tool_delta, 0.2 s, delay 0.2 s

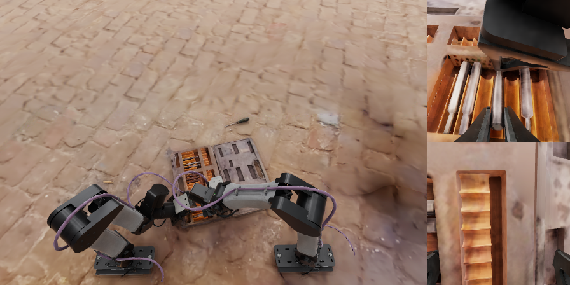R 22 900 315, 5 94 35, 97 -13 22, 90. L -83 895 292, 80 55 24, 30 -1 -95, 11. Camera 933, 0 83 56, 100 0 0

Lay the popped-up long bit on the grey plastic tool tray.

R507497480504502501500 L511499463500500500495
